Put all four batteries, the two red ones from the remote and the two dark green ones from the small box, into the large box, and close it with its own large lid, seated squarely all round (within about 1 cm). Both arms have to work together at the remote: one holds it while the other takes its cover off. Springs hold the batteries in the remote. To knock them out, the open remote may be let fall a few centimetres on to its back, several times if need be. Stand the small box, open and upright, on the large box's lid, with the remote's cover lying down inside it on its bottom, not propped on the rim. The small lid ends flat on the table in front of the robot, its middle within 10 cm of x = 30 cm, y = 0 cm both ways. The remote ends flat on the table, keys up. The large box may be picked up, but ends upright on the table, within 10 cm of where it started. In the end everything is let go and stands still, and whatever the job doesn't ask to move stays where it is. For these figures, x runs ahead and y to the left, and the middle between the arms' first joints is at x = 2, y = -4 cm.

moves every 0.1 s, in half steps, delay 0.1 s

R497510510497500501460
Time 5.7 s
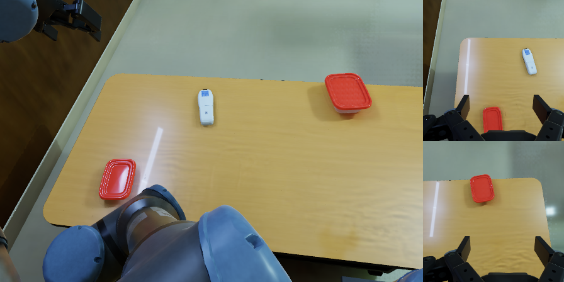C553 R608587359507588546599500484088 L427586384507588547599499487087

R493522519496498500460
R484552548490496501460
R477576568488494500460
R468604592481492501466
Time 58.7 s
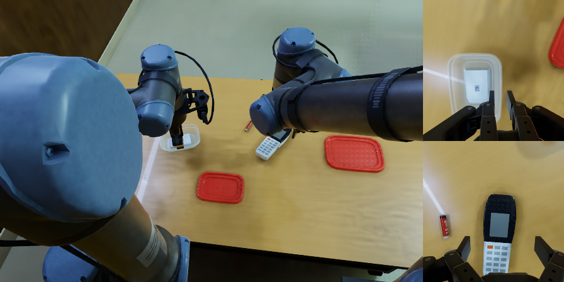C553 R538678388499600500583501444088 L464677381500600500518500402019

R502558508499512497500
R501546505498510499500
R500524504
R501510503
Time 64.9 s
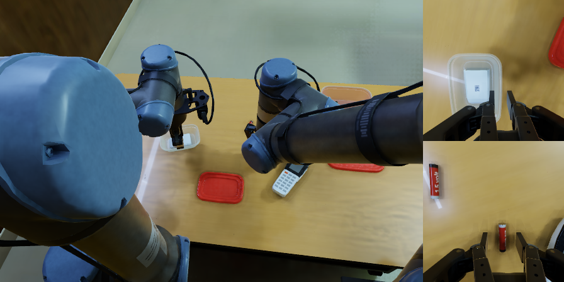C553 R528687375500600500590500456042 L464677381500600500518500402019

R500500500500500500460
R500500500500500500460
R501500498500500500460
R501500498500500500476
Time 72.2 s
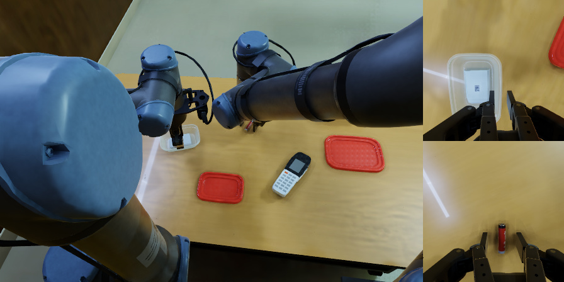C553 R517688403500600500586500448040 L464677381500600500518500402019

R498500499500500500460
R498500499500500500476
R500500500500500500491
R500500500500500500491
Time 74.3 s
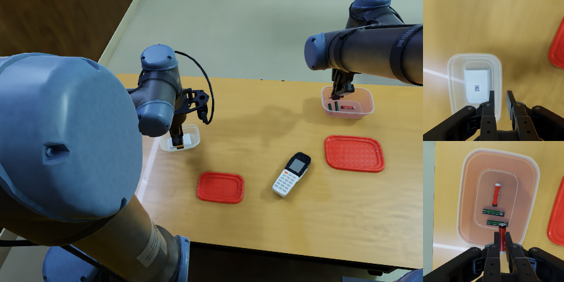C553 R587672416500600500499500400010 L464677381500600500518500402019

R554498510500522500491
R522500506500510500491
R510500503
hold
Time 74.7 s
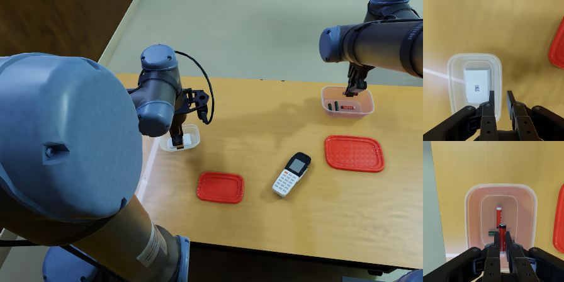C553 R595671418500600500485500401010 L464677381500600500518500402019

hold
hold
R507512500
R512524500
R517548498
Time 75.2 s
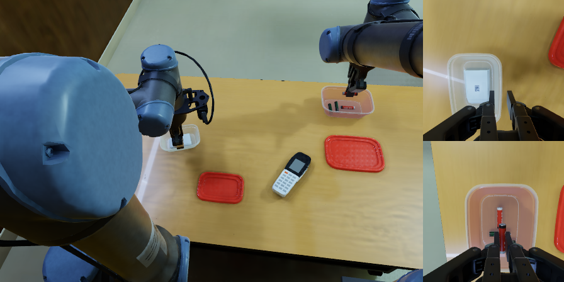C553 R596672418500600500485500401010 L464677381500600500518500402019

R518564497
R514560496
R505546499
R500522500
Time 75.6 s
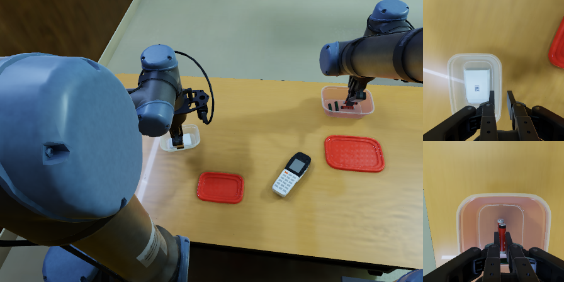C553 R599682418500600500485500401010 L464677381500600500518500402019

R500510500
R501500498500500500514
R501500498500500500509
R500500500500500500509
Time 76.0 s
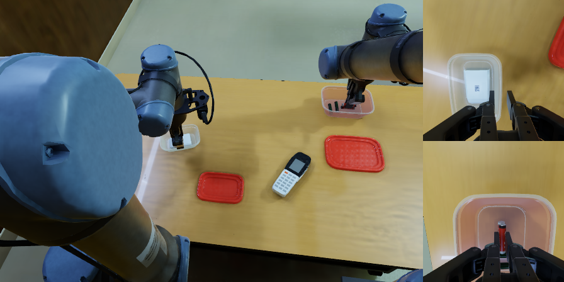C553 R599685418500600500485500401019 L464677381500600500518500402019

hold
R502486501
R500472500
R500442493
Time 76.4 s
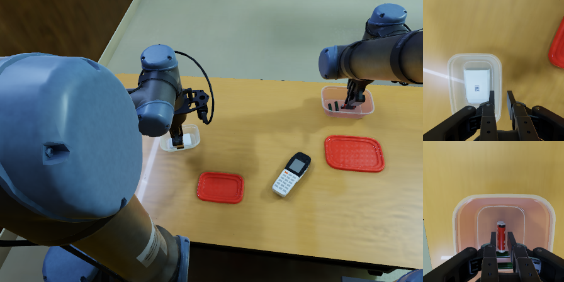C553 R599683418500600500485500401018 L464677381500600500518500402019

R496422486
R489438436
R481468392
R477498360
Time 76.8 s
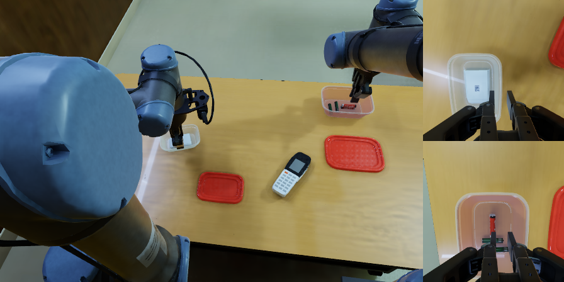C553 R598673411500600500485500401018 L464677381500600500518500402019

R477504367
R483532405
R490554446
R496558484
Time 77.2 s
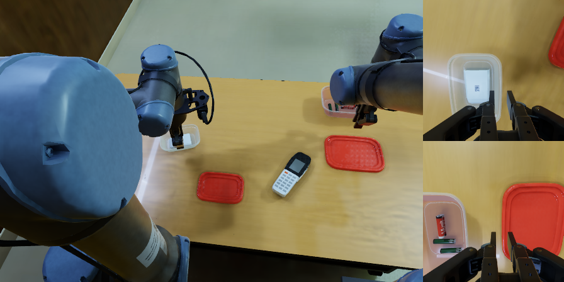C553 R594677389500600500485500401018 L464677381500600500518500402019

R498546492
R498524499
R499512497
hold
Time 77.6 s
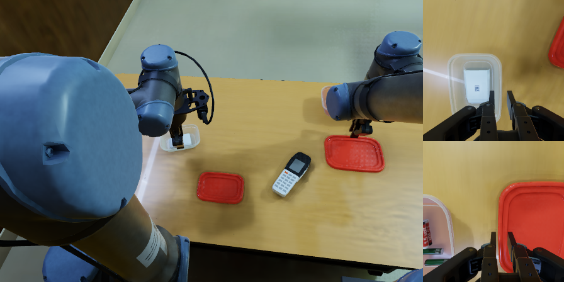C553 R594683388500600500485500401018 L464677381500600500518500402019

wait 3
R500508500
R502516501
R502520501
R502520501
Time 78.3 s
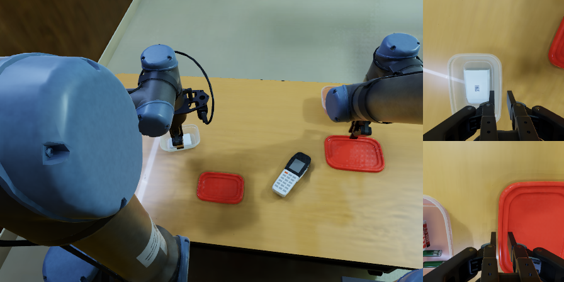C553 R594685388500600500485500401018 L464677381500600500518500402019

R500512500
R501506498
R501500498500498500482
R501500498500498500481
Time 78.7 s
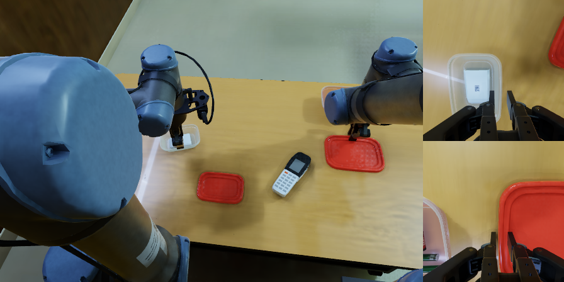C553 R594687388500600500485500401018 L464677381500600500518500402019

R502500501500498500483
R502500501500500500492
R500486500500500500492
R499472502500500500492
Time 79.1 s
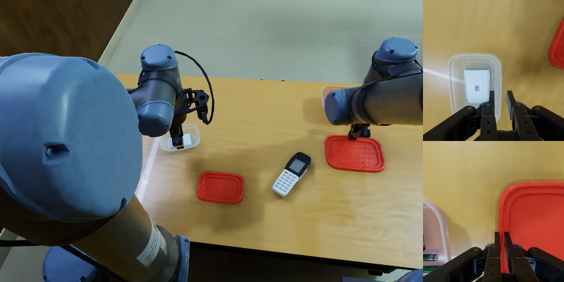C553 R594687388500600500486500401008 L464677381500600500518500402019

R498438508
R496418514
R486428557
R477454595
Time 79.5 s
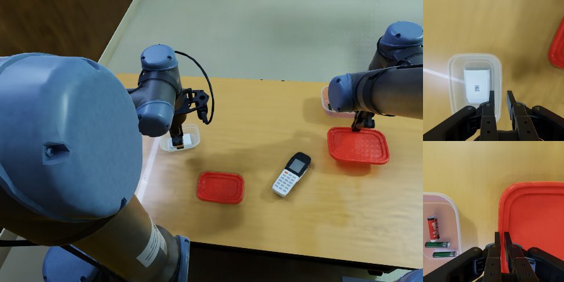C553 R594674391500600500486500401008 L464677381500600500518500402019

R466486635
R466498644
R466506635
R471504619500502500492
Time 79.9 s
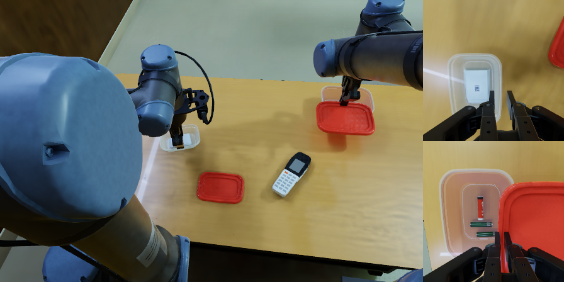C553 R588672413500600500486500401008 L464677381500600500518500402019

R479504580
R487504555
R494502522
R497500510
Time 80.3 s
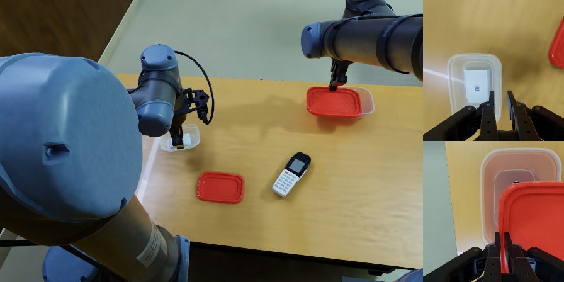C553 R585673428500600500485500401008 L464677381500600500518500402019

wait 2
R511502504
R523502509
R550506517
R569508521
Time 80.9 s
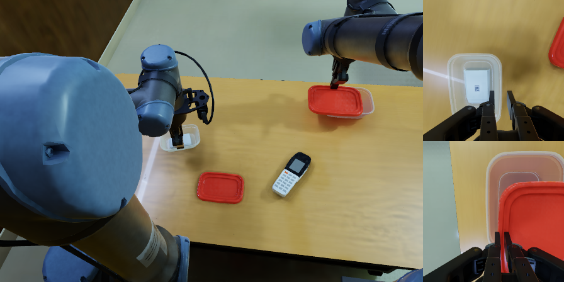C553 R587673429500600500485500401008 L464677381500600500518500402019

R565508519
R548506514
R521504508
R510502503
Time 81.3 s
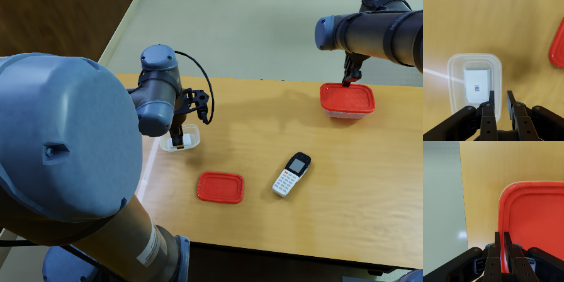C553 R598674432500600500485500401008 L464677381500600500518500402019

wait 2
R500506500
R500512500
R500512500
R500508500
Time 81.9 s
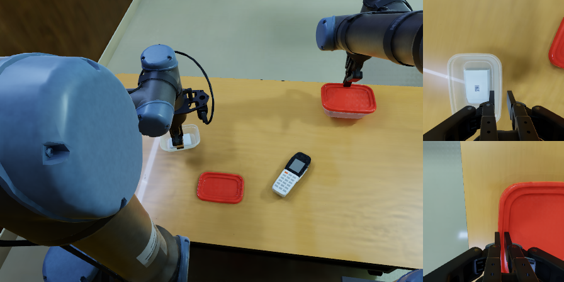C553 R598675432500600500485500401008 L464677381500600500518500402019

R500502500500502500514
R500502500500502500505
R500502500500502500505
R500502500500500500495
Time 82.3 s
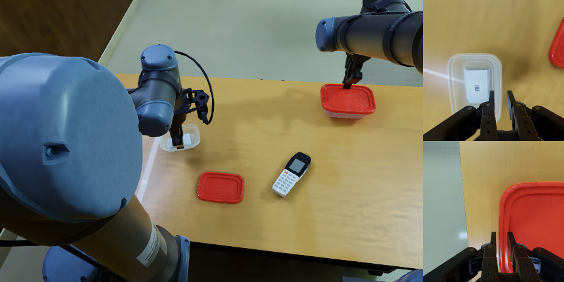C553 R598675432500600500484500401013 L464677381500600500518500402019

R500496500
R500488500
R501484498
R499478502
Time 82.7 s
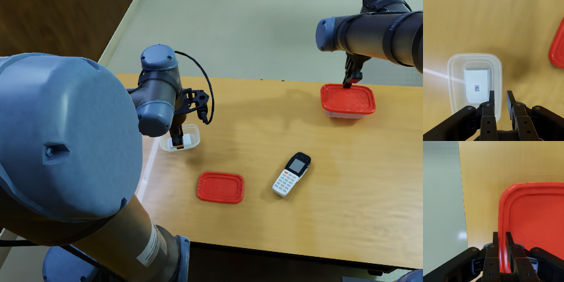C553 R598674432500600500484500401013 L464677381500600500518500402019

R497486489
R497492477
R491502448
R487504430
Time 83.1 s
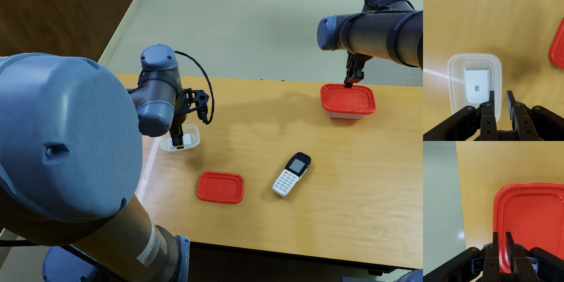C553 R598673429500600500484500401013 L464677381500600500518500402019

R489502436
R491500456
R495500481
R498498492
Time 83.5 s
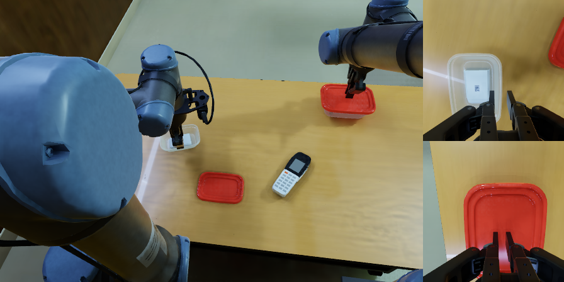C553 R596674419500600500484500401013 L464677381500600500518500402019

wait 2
R500502500
R500508500
R500512500
R500516500
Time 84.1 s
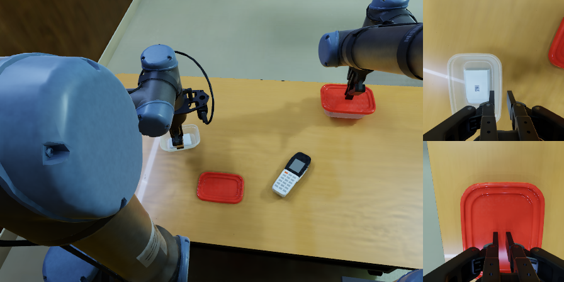C553 R596675418500600501484501401013 L464677381500600500518500402019

R500514500
R500514500
R501510498
R501506498
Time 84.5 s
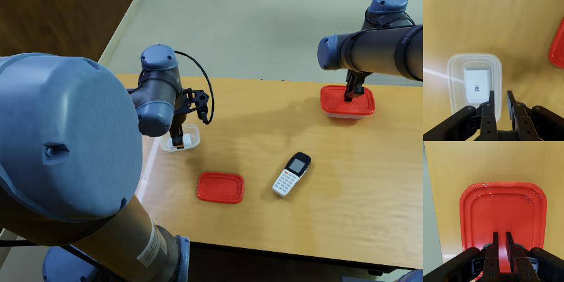C553 R596677419500600501484501401013 L464677381500600500518500402019

hold
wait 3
R500488500 L500508500
R500472500 L500518500
R514440492500500500540 L500526500
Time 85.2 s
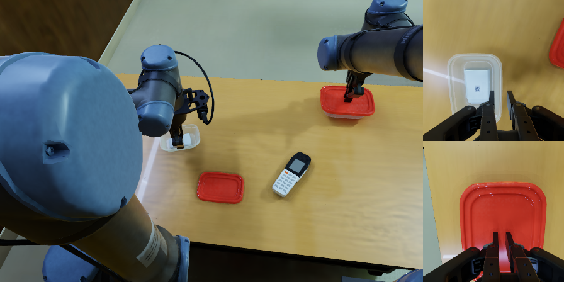C553 R596676418500600500484500401013 L464679381500600501518501402019

R529418486500498500540 L500526500
R573422461500498500540 L500516500
R609438443502500501540 L500508500
R635452426502500501540 L501502498498500499481
